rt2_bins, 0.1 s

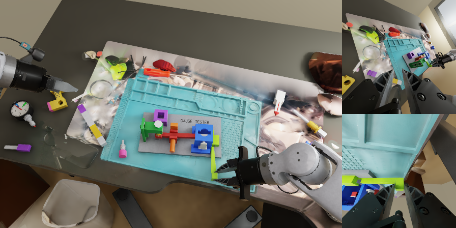R 311 -57 31, -5 72 -70, -100 -7 0, 18. L 446 373 167, 27 -65 -71, -41 -75 52, 19. Camera 83 40 790, 47 7 -88, 16 -99 0

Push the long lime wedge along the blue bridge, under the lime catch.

0 129 128 128 128 129 128 255 128 128 128 128 128 128 197
